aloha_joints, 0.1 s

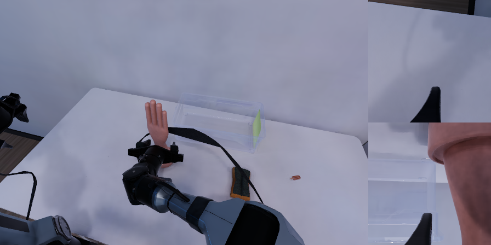R joints 72 144 -111 -73 55 -75, 339 182 85, 85 13 -50, -15 99 -1, 76. L joints 51 82 -61 0 52 -47, 202 566 178, 21 27 -94, 96 12 25, 77. Camera 2 5 603, 65 19 -74, 28 -96 0
[0.892, 1.438, -1.064, -0.007, 0.904, -0.812, 0.77, 1.254, 2.505, -1.938, -1.273, 0.963, -1.306, 0.76]

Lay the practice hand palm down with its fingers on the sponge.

[0.892, 1.438, -1.064, -0.007, 0.904, -0.812, 0.78, 1.245, 2.510, -1.952, -1.287, 0.946, -1.302, 0.69]
